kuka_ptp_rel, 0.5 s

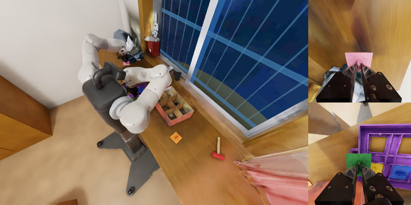R joints 9 -104 -23 -93 21 41 71, 232 114 94, 2 -19 -98, 50 85 -16, 8. L joints -29 -33 69 -64 8 -22 -41, 473 591 122, 20 32 -93, -85 53 0, 7. Camera -110 -435 913, 41 40 -82, 70 -71 0

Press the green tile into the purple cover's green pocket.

R: PTP_REL {A1 -11.76, A2 -1.50, A3 6.17, A4 5.23, A5 -10.84, A6 2.62, A7 -1.06}
R: GRIP(0.0)
L: GRIP(0.0)
